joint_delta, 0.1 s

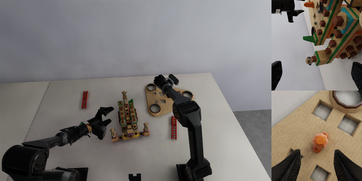R joints 16 130 -104 -33 62 90, 498 -268 92, 32 -40 -86, -84 -53 -6, 46. L joints -11 86 -20 51 -47 65, 294 120 168, 62 -70 -36, -23 27 -93, 99. Camera -96 -35 887, 62 0 -79, -3 -100 -3

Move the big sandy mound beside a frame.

R500506501489503509499 L500500500500500500499
